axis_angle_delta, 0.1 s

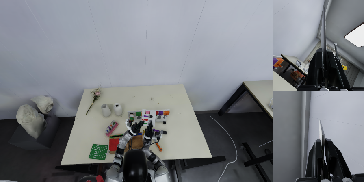R 312 -108 310, 54 -21 82, 82 -12 -56, 4. L 323 -55 314, 33 -70 63, -82 12 56, 4. Camera -54 -19 1076, 65 0 -76, -4 -100 -3

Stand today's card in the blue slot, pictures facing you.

right position: 0.0 0.0 0.0; rotation: 0.32 -0.37 0.87 0.1; gripper: 3.2
left position: 0.1 0.0 -0.1; rotation: 0.30 0.74 0.60 0.3; gripper: 0.0
